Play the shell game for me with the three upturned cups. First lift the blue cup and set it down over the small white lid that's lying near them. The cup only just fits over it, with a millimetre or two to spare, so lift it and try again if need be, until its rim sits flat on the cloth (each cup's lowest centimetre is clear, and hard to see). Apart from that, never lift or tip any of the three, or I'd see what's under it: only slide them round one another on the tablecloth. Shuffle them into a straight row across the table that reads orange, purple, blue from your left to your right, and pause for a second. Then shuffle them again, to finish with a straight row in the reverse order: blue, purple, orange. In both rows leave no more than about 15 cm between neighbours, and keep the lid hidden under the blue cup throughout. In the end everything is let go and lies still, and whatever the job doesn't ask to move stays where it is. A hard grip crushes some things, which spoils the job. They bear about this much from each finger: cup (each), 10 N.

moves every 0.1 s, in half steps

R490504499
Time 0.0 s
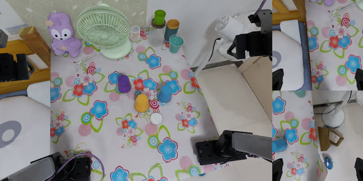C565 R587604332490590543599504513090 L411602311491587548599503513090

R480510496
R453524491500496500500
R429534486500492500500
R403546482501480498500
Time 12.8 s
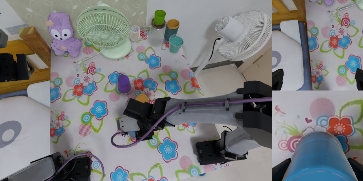C565 R499673282470595494478499598068 L411602311491587548599503513090

R438502536494468505500
R442502543494482505500
R449500554494496505500
R451498563495504503500
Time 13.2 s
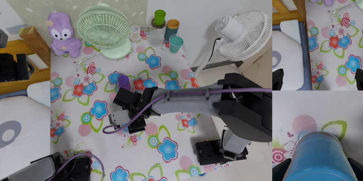C565 R492673289471595491471500596068 L411602311491587548599503513090

R459498563494508505500
R464496558494510505500
R475496543494506505500
R477498531496504505500
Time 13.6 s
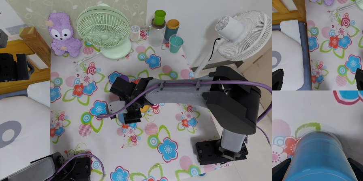C565 R489673297471595492476500597068 L411602311491587548599503513090

R479498517496502505500
R480498511496500505500
R480498511496500507500
R480498511496500507500
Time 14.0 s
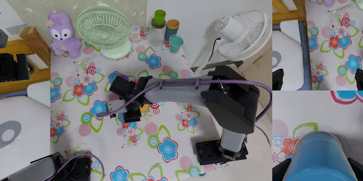C565 R489673298471596492477501597068 L411602311491587548599503513090

R481498509496500507500
R481498509496500507500
R483498508496500507500
R486498504498500506500
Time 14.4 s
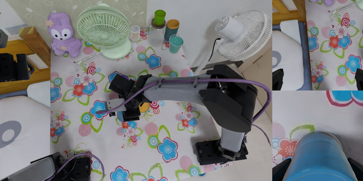C565 R487673299470595491477502597068 L411602311491587548599503513090

R489498501
R490498499
R492498500
R496498499
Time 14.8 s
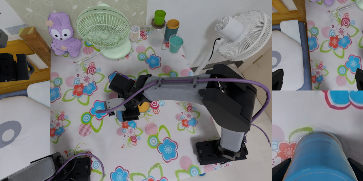C565 R486673299469595491477502597068 L411602311491587548599503513090

hold
hold
hold
hold
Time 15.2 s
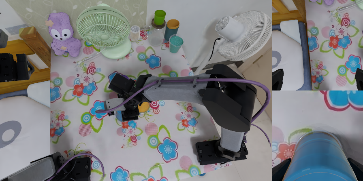C565 R486673299468594491477501597068 L411602311491587548599503513090

R502500499500500500522
R502500501500500500522
R502500501500500500513
hold
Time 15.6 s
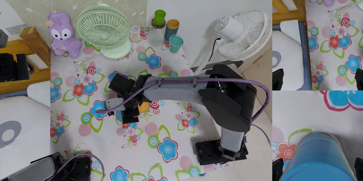C565 R486673299468594491477501597089 L411602311491587548599503513090

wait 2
R501486498
R502474499
R502438499
R500400500
R496372501
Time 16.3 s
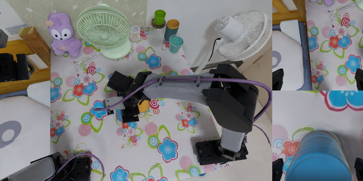C565 R486667299469595491477502597089 L411602311491587548599503513090

R498362499
R519384499 L512504503
R540408499497500495500 L522508509
R574428505496506493500 L555520518500504500500
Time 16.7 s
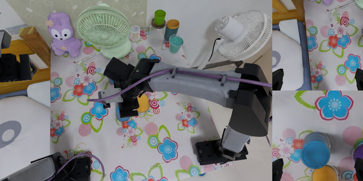C565 R486650300467594492477500597089 L414603311492588547599503511090

R594430519497512495500 L577528529500506500500
R622422531498530499500 L607540539500512500500
R642422533498544501500 L620544547500514500500
R649426533496560501500 L626554553498522499500
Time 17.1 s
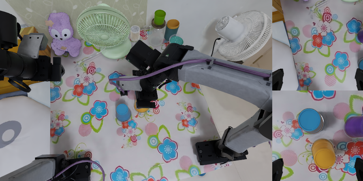C565 R504638306465593497493500600089 L433611316499590544600503496090

R646432534495574503500 L625564557494526498500
R644438535495586503500 L623576558492530500500
R644446535496594501500 L625578557494536500500
R643448537496600501500 L625584557493538502500
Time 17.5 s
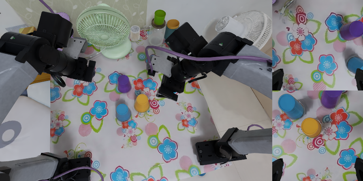C565 R523628312461592510528502596089 L452622323507592538598502479090

R645452538496604501500 L626588555494540500500
R648454536496604501500 L624598553496538501500
R650456537498604499500 L622600552498536499500
R652454536498600499500 L609592546501528498500
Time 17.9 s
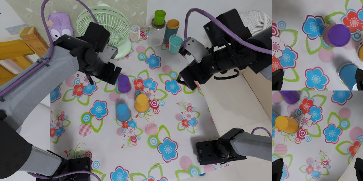C565 R547619320469591529576505565089 L473641330511595529591502458090

R653448538502596501500 L594586542503522497500
R655438541504586499500 L567560534505512497500
R655436539504576499500 L549538527507508496500
R641444532505554497500 L529518517506504495500
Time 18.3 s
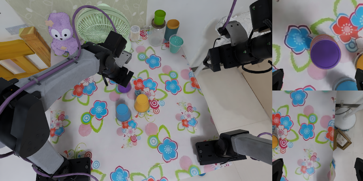C565 R569611327482590541595506530089 L482651334513595528588502452090

R623456527501538496500 L516508511
R587474517497516495500 L509508505
R555482510 L506510500
R523488500 L505510497
